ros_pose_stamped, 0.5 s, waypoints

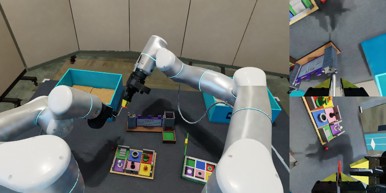R 740 134 207, -64 38 -67, -58 34 74, 5. L 688 166 195, 55 -33 -77, 52 85 1, 14. Camera 15 -3 911, 75 3 -66, 7 -100 4
right_pose: {position: {x: 0.7397, y: 0.1344, z: 0.2070}, orientation: {x: 0.453, y: -0.794, z: -0.352, w: 0.202}}
right_gripper: {position: 0.0051}
left_pose: {position: {x: 0.6885, y: 0.1659, z: 0.1947}, orientation: {x: 0.259, y: 0.904, z: -0.086, w: 0.329}}
left_gripper: {position: 0.0145}

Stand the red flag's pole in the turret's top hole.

right_pose: {position: {x: 0.7408, y: 0.1337, z: 0.2063}, orientation: {x: 0.456, y: -0.798, z: -0.343, w: 0.194}}
right_gripper: {position: 0.0000}
left_pose: {position: {x: 0.6353, y: 0.1741, z: 0.1223}, orientation: {x: 0.452, y: 0.883, z: -0.010, w: 0.126}}
left_gripper: {position: 0.0288}
